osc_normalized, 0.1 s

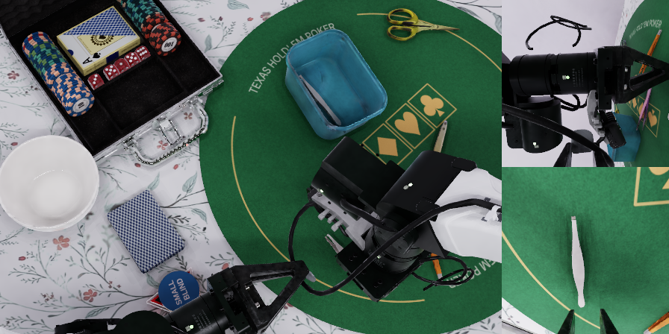R 183 -186 34, -4 -2 -100, 64 -77 -1, 20. L 155 -79 137, 50 -87 0, 0 0 -100, 17. Camera -16 6 879, 36 -5 -93, -1 -100 5

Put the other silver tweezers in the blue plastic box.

[-0.010, 0.000, -0.003, -0.001, -0.001, 0.008, 0.56, 0.000, 0.000, 0.000, 0.000, 0.000, 0.000, 0.68]
